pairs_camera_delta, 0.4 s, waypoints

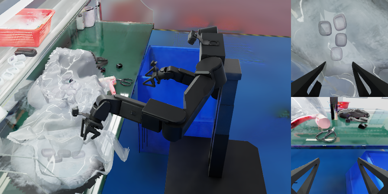R 2 -112 2116, -91 24 33, 14 -57 81, 99. L -256 171 1402, -50 86 12, -31 -31 90, 67. Camera 1107, 0 -83 -56

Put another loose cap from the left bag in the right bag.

R: position x=+0 y=+0 z=+0 grip=+1 | L: position x=-22 y=+64 z=-2 rotation rx=+0.2 ry=-2.1 rz=-2.2 grip=+1
